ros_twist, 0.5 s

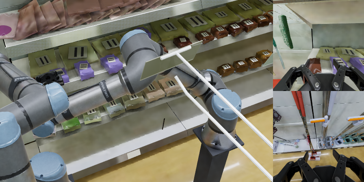R 379 -426 328, 49 -1 -87, -2 -100 0, 87. L -500 -273 81, -97 -9 -21, -10 100 0, 88. Camera 716 -355 1080, -66 30 -69, 41 91 0

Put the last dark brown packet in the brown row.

right_twist: {linear: {x: 0.000, y: 0.000, z: 0.000}, angular: {x: 0.00, y: 0.00, z: 0.00}}
right_gripper: {position: 0.087}
left_twist: {linear: {x: 0.001, y: -0.001, z: -0.002}, angular: {x: 0.00, y: 0.00, z: -0.01}}
left_gripper: {position: 0.088}
